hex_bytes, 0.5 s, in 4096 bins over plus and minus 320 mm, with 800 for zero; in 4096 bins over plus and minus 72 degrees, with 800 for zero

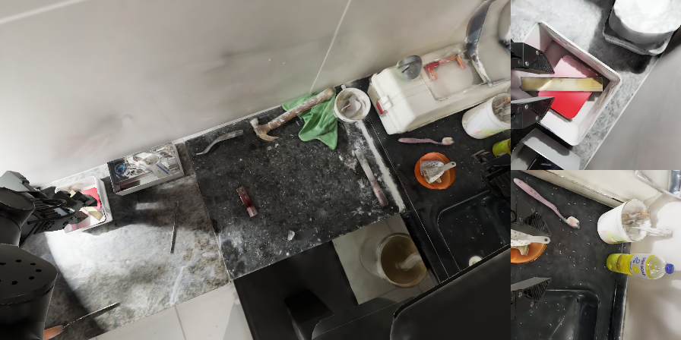R 658 741 177, 46 85 27, 50 0 -87, 60. L -475 842 73, -8 99 11, 59 -4 81, 34. Camera 894, 2 97 22, 100 -2 0

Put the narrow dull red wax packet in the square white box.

80080080080080080069C8098047B7801801800AA9
